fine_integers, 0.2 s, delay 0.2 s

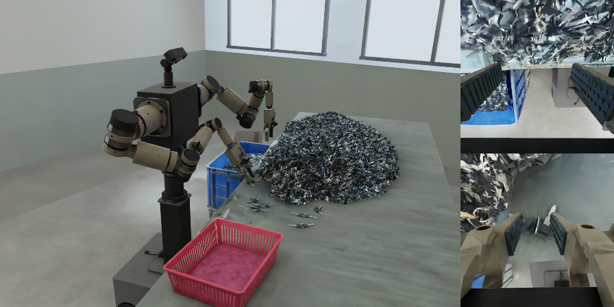R 418 0 33, 50 14 -86, -14 -96 -24, 33. L 389 445 87, 3 -2 -100, -3 -100 2, 76. Camera 941 -1742 820, -32 88 -34, 94 34 0
41773,-44,3313,-28341,2869,-7393,3284,38950,44512,8743,31229,-396,480,7560

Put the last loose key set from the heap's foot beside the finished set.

41654,-9,3172,-28275,2796,-7321,0,38950,44512,8743,31229,-396,480,7560
